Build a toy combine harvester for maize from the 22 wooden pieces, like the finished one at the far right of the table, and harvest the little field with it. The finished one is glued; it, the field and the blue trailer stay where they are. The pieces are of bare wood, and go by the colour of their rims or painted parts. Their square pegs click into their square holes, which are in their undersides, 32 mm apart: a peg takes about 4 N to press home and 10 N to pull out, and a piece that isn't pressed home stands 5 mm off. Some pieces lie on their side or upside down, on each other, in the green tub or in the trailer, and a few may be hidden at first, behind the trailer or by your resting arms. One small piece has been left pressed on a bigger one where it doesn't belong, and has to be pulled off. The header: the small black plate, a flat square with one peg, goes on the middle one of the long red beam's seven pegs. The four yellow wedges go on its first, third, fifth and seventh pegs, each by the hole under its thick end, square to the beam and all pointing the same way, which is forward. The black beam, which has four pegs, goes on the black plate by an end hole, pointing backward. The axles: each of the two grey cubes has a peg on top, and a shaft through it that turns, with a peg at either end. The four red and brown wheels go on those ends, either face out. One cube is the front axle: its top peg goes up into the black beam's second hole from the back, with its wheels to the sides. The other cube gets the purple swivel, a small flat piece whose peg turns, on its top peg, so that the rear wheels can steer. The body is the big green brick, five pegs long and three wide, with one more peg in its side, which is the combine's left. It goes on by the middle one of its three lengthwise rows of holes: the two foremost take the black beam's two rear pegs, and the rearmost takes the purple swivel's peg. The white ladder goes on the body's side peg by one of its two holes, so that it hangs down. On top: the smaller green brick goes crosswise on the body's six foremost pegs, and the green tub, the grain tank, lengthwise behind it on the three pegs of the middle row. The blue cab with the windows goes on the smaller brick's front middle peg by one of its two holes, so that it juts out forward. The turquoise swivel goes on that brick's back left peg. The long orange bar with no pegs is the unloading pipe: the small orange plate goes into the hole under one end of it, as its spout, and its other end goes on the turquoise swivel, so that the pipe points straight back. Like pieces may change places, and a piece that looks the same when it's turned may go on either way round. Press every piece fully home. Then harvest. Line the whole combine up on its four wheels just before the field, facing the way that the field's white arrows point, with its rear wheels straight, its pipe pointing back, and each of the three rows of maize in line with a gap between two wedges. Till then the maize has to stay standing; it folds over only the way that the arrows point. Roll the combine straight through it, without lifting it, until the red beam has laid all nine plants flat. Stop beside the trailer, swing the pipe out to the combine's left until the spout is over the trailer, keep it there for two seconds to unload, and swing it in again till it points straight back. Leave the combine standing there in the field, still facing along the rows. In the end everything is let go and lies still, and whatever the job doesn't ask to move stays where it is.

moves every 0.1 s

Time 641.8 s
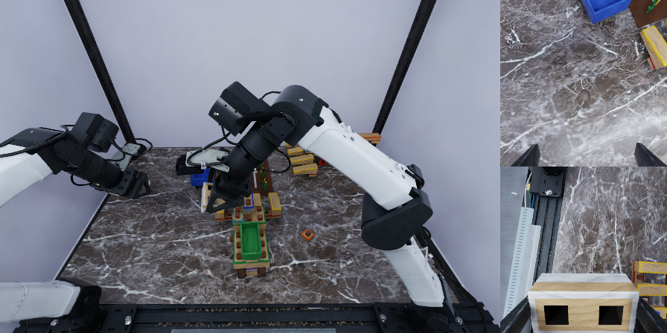C540 R475588332438578493491502600063 L421610362518587545594497467075

R492471534468529517490 L567474541527520483500
R485476538467529519490 L575479542530522480500
R485475540466528521490 L580482534532524478500
R486465542467527524490 L582484526533525477500
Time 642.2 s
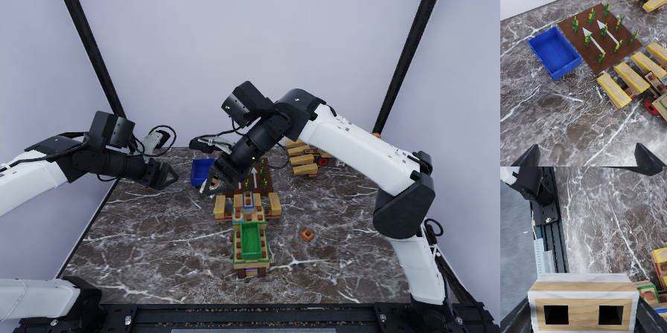C540 R473591344430571489521535591063 L441606371543570557584493446075

R490460543467526526490 L581476514535526475500
R495459542466525526490 L579468504536527473500
R503463541465522526490 L572462491537527472500
R508464540464521526490 L567457480537527472500
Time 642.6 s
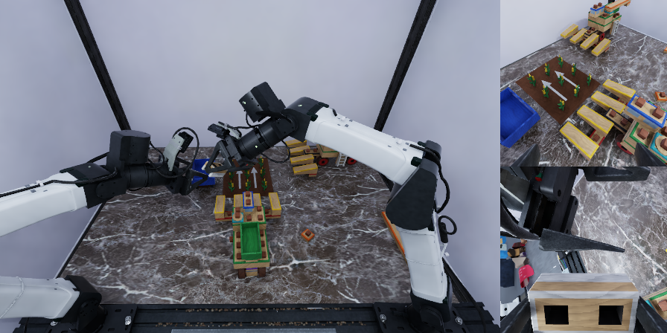C540 R473591356419558490537563568063 L461604371567545558568493427075

R520470538465518526490 L557459472535525473500
R529475536466516525490 L548460468532523475500
R536483523474511523490 L538468481524516481500
R538486513483507520490 L532475493517510486500
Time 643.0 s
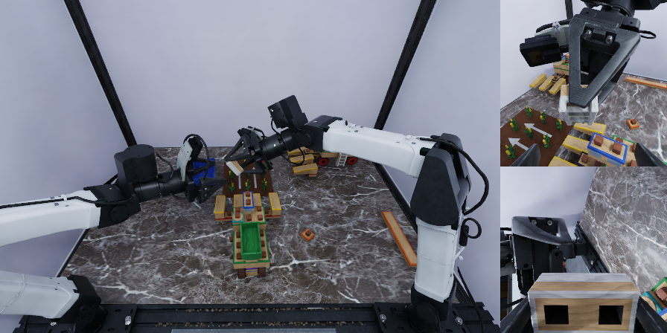C540 R485598369409541491538589525063 L478596363587514547547503412075

R530484502492503517490 L520482500511504491500
R523480498498501515490 L511486500508502494500
R511473498502499513490 L504482499507501494500
R505473499504498511490 L502483499506500495500
